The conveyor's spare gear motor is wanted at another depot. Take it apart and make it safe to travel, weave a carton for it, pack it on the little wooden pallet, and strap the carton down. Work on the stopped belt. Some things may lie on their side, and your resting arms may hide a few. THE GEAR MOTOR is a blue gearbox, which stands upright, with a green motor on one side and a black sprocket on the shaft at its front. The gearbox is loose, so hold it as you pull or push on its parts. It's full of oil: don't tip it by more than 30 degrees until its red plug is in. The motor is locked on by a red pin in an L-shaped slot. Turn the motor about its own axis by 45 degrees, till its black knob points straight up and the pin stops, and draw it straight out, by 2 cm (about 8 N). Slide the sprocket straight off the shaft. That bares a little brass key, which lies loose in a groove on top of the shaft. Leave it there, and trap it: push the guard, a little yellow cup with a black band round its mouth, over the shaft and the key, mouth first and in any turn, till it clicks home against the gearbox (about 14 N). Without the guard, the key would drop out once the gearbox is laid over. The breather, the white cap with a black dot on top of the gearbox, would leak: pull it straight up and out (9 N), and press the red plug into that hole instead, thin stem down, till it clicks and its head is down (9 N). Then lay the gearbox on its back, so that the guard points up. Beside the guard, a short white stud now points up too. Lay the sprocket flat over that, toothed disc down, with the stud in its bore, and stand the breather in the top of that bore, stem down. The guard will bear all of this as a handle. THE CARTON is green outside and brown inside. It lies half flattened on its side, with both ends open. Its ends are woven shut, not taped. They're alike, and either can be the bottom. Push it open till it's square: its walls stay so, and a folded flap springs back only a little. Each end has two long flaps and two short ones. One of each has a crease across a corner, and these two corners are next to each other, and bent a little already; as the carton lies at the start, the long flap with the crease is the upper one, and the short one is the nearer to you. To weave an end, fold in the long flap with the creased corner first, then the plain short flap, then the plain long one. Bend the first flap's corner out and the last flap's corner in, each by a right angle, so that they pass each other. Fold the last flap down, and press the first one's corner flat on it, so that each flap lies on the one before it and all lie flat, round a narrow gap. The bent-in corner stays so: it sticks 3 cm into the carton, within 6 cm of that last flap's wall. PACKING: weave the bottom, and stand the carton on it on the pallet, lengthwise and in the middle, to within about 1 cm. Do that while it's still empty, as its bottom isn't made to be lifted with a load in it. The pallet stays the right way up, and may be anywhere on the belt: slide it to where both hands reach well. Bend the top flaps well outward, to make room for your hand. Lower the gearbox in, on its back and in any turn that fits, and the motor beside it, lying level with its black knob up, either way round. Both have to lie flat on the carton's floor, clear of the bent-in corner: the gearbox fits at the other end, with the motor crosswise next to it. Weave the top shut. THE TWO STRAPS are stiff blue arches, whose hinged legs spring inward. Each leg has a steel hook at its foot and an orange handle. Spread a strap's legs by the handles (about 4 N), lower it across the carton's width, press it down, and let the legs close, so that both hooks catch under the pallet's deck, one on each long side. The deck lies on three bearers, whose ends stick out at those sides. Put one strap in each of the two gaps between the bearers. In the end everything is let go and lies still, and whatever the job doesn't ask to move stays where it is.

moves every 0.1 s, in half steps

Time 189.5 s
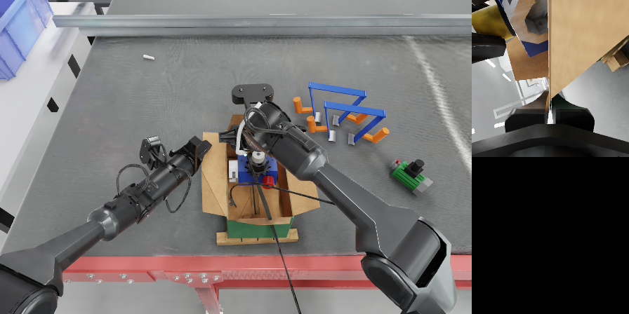C555 R513641359500584554400503496042 L484649361553524581463593497003

R512396527538500508490
R510396527536500506490
R510406527534500506490
R509426521528500504490
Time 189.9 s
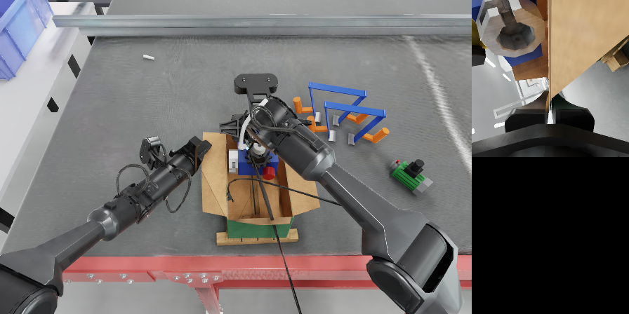C555 R513632361498578563400500496042 L484649361553524581463593497003

R509456515518500501490
R505482510508500499490
R502498506
R500502504
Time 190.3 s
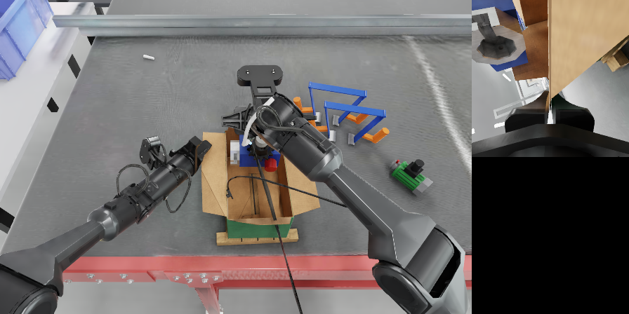C555 R514628363497574567400500496042 L484649361553524581463593497003

R500504504
R500504504
R495512510498496500490
R493518514494494500490
R491528515492492499490
R491536517490492499490
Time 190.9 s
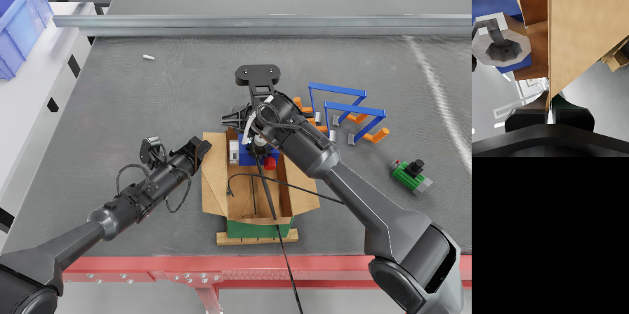C555 R513630364496575566400500494042 L484649361553524581463593497003

R491550513492494499490
R493558510494496500490
R494568506
R496574504
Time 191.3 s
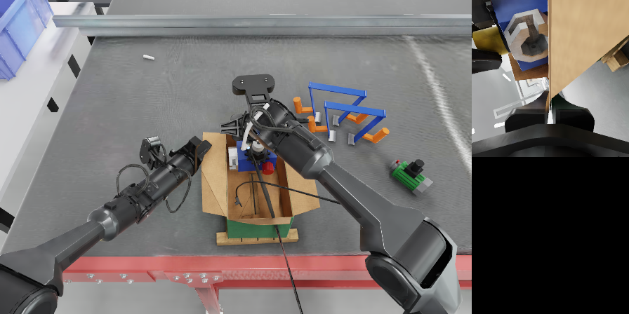C555 R512639366494577564400501490042 L484649361553524581463593497003

R500574502
R504568504
R504566504
R504562504
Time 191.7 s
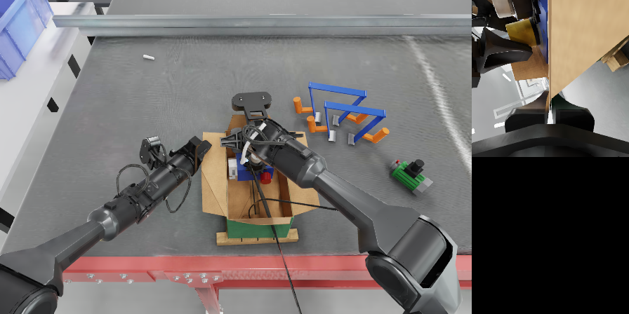C555 R512648366494577564400501490042 L484649361553524581463593497003

R504562504
R504564504
R506554502
R508544501
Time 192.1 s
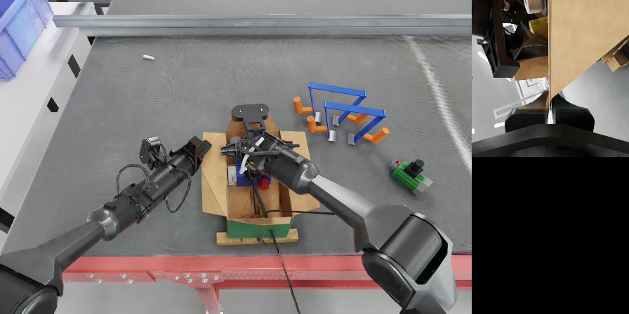C555 R511657367493576564401500490042 L484649361553524581463593497003

R510530501
R510520499496502500490
R510514499
R510512497
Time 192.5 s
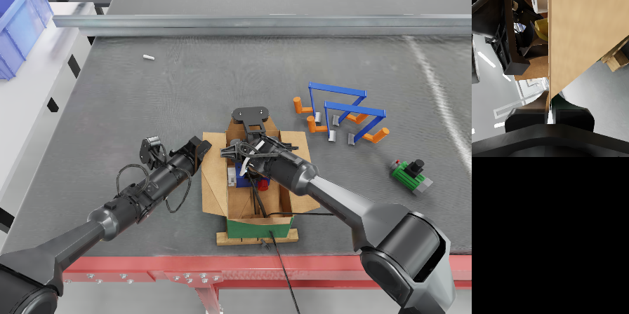C555 R511660367493576565401499490042 L484649361553524581463593497003

R512512495494504500490
R512512495494504498490
R512512495494504498490
R510510495
R508508495
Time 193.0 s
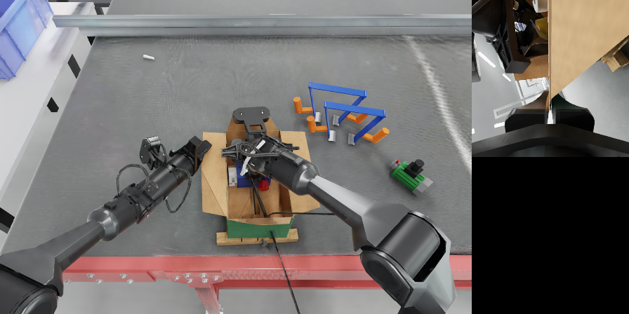C555 R512660368493576564400499490042 L484649361553524581463593497003

R506508494
R504506496
R502502498
hold
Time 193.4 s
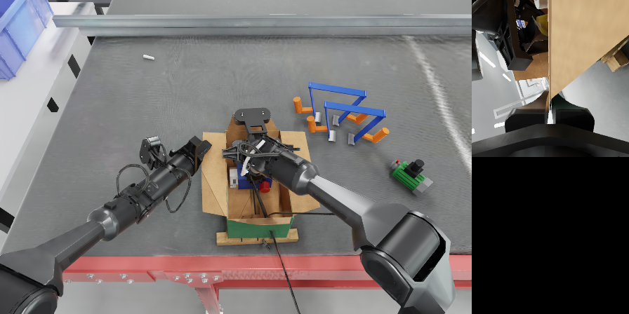C555 R512661367494577563400500491042 L484649361553524581463593497003

hold
hold
hold
R502520498498500498490 L500500500500500500528
R504544496496500496490 L500500500500500500528
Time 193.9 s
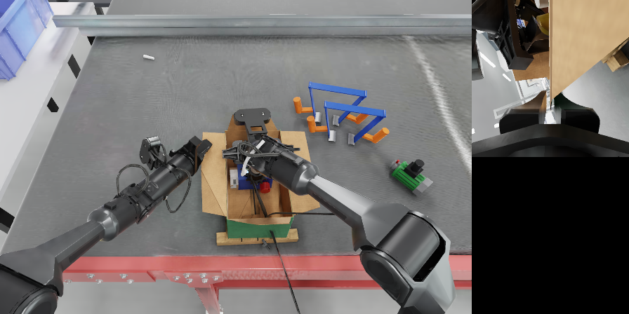C555 R513661367495578563400500491042 L484649361553524581463593497010

R502542496496500498514 L500500500500500500520
R502538496496500498512
R504538494494502498510 L493496489
R509540493492502495500 L485494477
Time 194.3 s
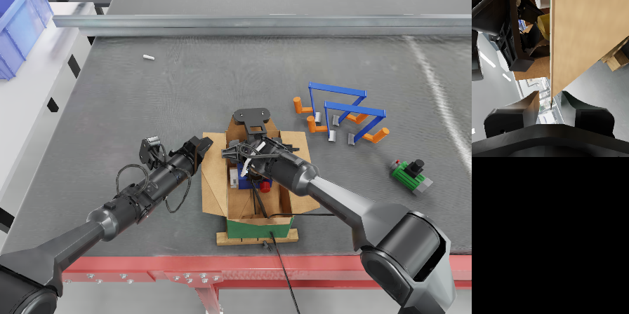C555 R512661368493576565400499490052 L484649361553524581463593497028

R509516491490502493500 L480492469
R511490489488502493500 L478494465
R509462489492502493500 L478494463
R509442489496502494500 L480494463
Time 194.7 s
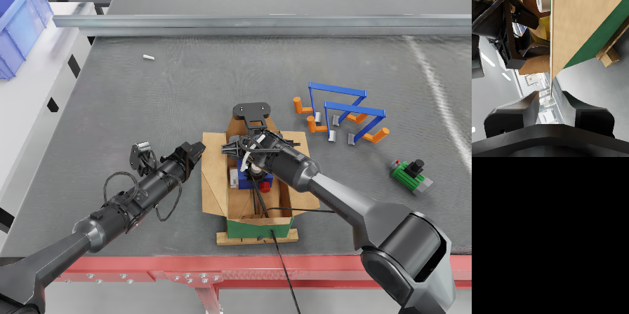C555 R512657368494577564400500491053 L480647356553524582463593497028

R509434491504502496500 L488496475
R505430490510502497500 L495500486
R531454488506508496493 L500504494
R559478488500514496493 L502508496
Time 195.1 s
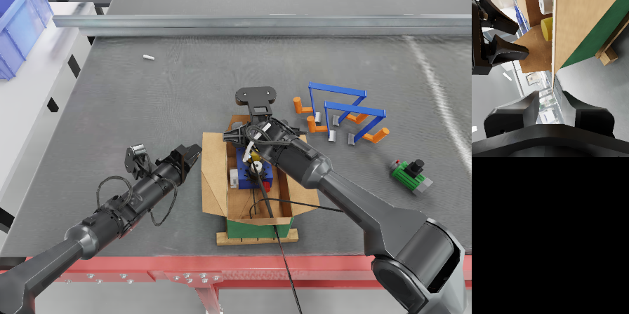C555 R513644368494573568400500492050 L479645353553524582463593497028

R591504488494520496500 L502508496
R615526489488526497500 L502508496
R625540490486530497500 L500506498
R625544490484530497500 L500504500
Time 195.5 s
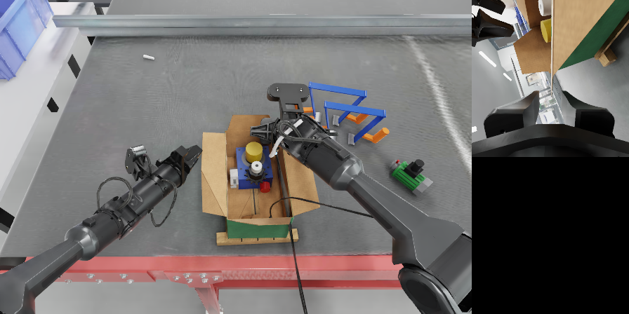C555 R532642367504573568400500506046 L479646353553524581463593497028

R619548488484530499500
R617548488484528501500
R617550486484528501500
R615552487484526503500
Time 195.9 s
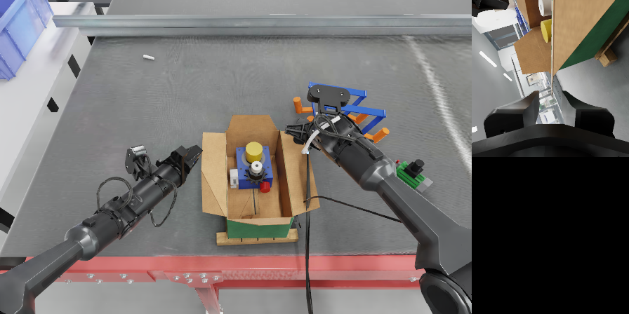C555 R550644365513576563402499521046 L479646353553523581463593498028

R611554489484524501500
R611554489484524501500
R609556487484524503500
R609558487484524503500
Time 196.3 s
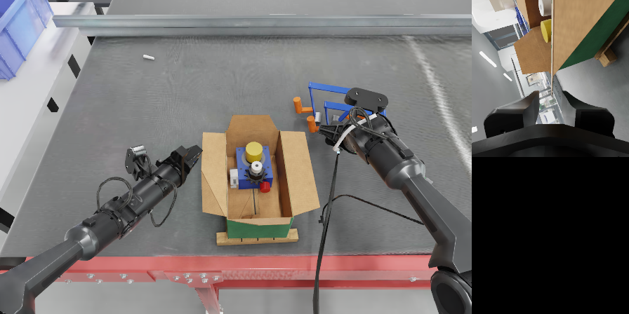C555 R573648364522579557408499538046 L479646353553523581463593498028

R609560487486524503500
R607562487486524505500
R607558489486524505500
R605554489486522505500
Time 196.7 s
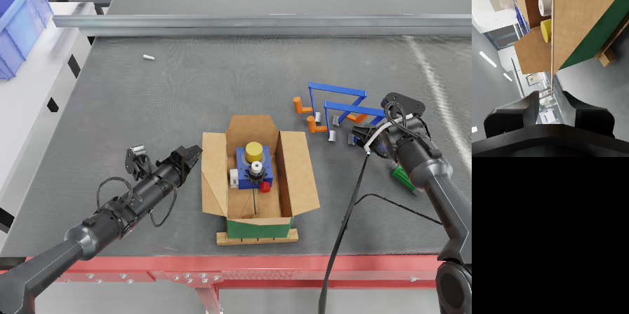C555 R590651362528581551413498550046 L479646353553523581463593498028

R605556491486522505500
R605558493488522505500
R603558495488524505500
R600558497489524507500
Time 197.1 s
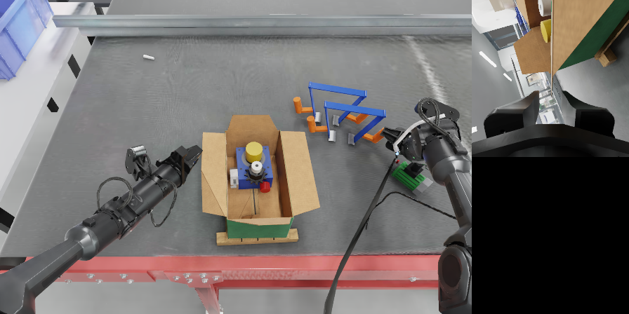C555 R611656360536583543423500563046 L479646353553524581463593497028

R574550499491518507500
R550542501494512506500
R522534503494504506500
R506532504494500506500
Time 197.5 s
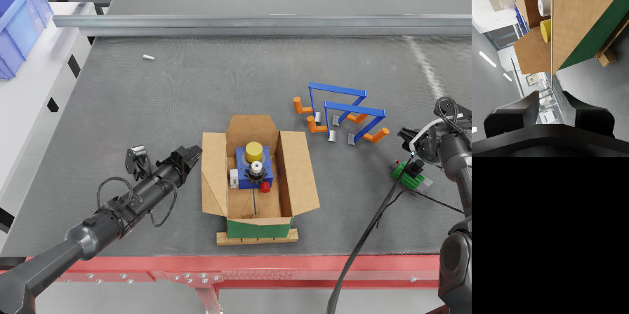C555 R619657359538583540427500568046 L479646353553524581463593497028

R498532502494500506500
R494534502494500506500
R494534502493500508500
R494534502493500508500
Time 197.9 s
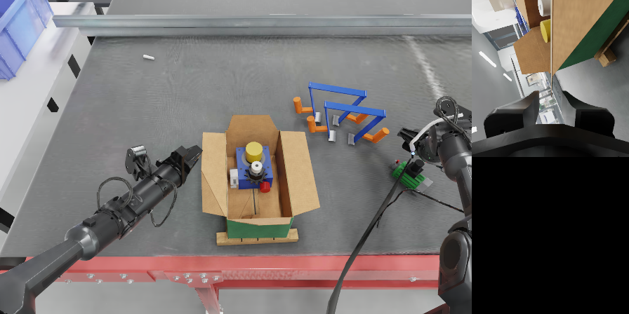C555 R620658360537584540427500568046 L479646353553524581463593497028

R496528502496500506500
R498518500
R498510498
R498506496
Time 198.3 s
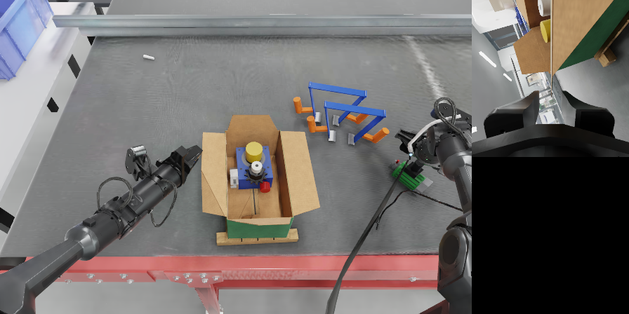C555 R619661360536585539427500568046 L479646353553524581463593497028

R498504498
R500502498
hold
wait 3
R502512502 L488502473500504502471
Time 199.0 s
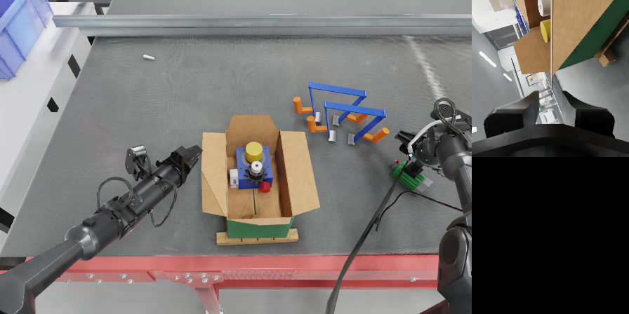C555 R619661360536585539427500568046 L478646353553524581463593497022

R504526504500504500500 L475504448498508504471
R505540508 L481502421500514504484
R507548511500508500500 L496494406502518504500
R507538509500506500500 L520498403504520504500
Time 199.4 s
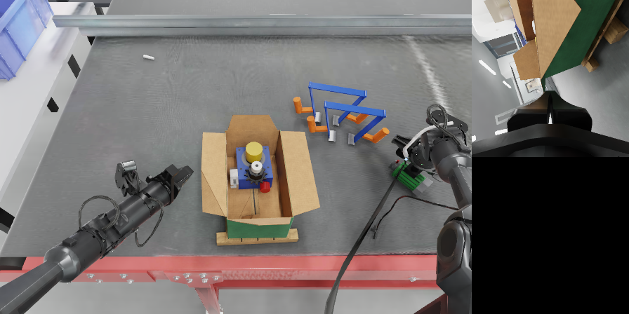C555 R620668360536586537428500570046 L475648340558527577460592499000

R505528508 L538504404502520504500
R504514506502502498493 L544516407502518504500
R504506504502502498493 L540524408502518504500
R502502502502502498488 L532534442502512502500
